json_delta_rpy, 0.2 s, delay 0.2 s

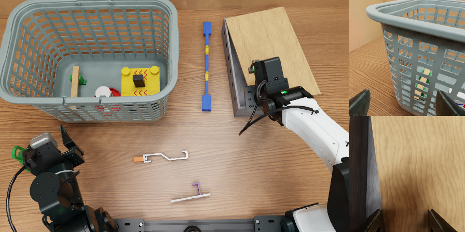R 369 -188 97, 48 -6 -88, 5 -99 10, 41. L 222 351 226, 89 41 -18, 42 -91 2, 59. Camera 21 35 895, 34 3 -94, -2 -100 -4

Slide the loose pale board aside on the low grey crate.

{"right": {"position": {"x": 3.3, "y": 3.8, "z": 16.2}, "rotation": {"roll": 0.4, "pitch": -0.8, "yaw": -0.2}, "grip": 0.42}}
